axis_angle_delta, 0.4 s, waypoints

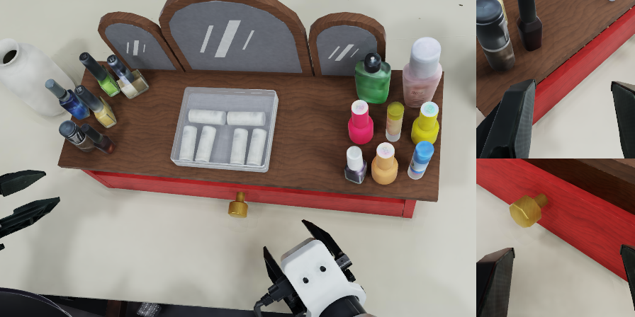R 221 -91 89, 75 57 -33, 60 -80 -2, 49. L 255 189 170, 57 -67 -47, -76 -65 0, 37. Camera 95 -189 709, 34 25 -91, 9 -97 -23

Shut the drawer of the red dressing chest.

done
